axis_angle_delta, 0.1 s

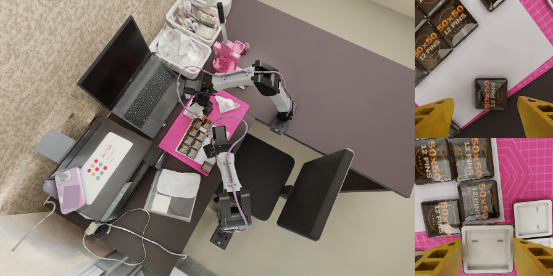R 388 -103 51, 3 31 -95, 100 -7 0, 48. L 227 21 64, 23 -19 -96, -60 -80 1, 67. Camera 145 247 1147, 13 -22 -97, -87 -49 0

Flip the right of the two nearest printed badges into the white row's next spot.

right position: -0.5 0.7 0.7; rotation: 0.33 0.31 0.89 3.4; gripper: 4.1
left position: -0.5 -0.3 -1.4; rotation: 0.37 0.45 -0.81 2.0; gripper: 6.6
